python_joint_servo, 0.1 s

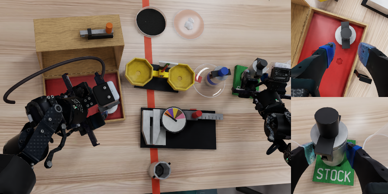R joints 21 39 -50 57 63 -15 1, 385 -266 59, 79 -8 -60, -10 -100 0, 40. L joints -35 -51 67 71 -36 -36 10, 294 145 79, 24 -56 -79, -92 -40 1, 34. Camera 152 207 873, 20 -20 -96, -4 -98 20
right.servo_j([0.373, 0.683, -0.876, 1.000, 1.092, -0.257, 0.014])
right.gripper.move(0.040)
left.servo_j([-0.609, -0.883, 1.174, 1.247, -0.629, -0.631, 0.177])
left.gripper.move(0.034)

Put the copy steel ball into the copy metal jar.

right.servo_j([0.371, 0.673, -0.879, 0.975, 1.089, -0.255, 0.030])
right.gripper.move(0.000)
left.gripper.move(0.035)
